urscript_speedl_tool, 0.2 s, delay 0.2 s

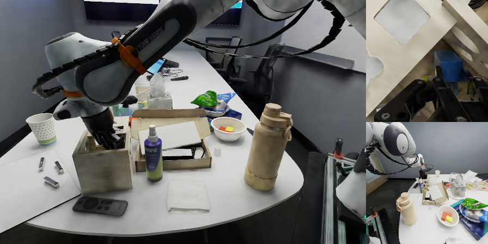R -203 366 499, 15 98 16, 82 -4 -57, 29. Camera 449, 1 45 89, 100 -2 0

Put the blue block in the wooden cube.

speedl(in_tool([0.002, 0.002, 0.000, -0.02, -0.01, -0.02]), a=5)
rq_move(127)
